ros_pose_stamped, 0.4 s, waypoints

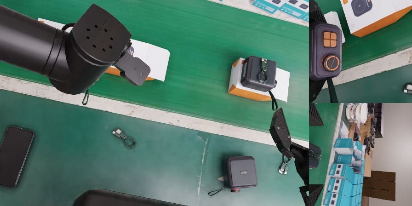R 376 -354 255, 94 23 -26, 25 -97 3, 108. L 395 161 116, 11 30 -95, -94 35 0, 89. Camera 159 35 845, 23 -10 -97, 19 -97 15
right_pose: {position: {x: 0.3760, y: -0.3539, z: 0.2547}, orientation: {x: -0.786, y: -0.109, z: -0.605, w: 0.065}}
right_gripper: {position: 0.1078}
left_pose: {position: {x: 0.3948, y: 0.1612, z: 0.1165}, orientation: {x: -0.561, y: 0.812, z: 0.093, w: 0.134}}
left_gripper: {position: 0.0892}

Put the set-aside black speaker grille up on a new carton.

left_pose: {position: {x: 0.4499, y: 0.2467, z: 0.1185}, orientation: {x: -0.631, y: 0.703, z: 0.220, w: 0.243}}
left_gripper: {position: 0.0736}
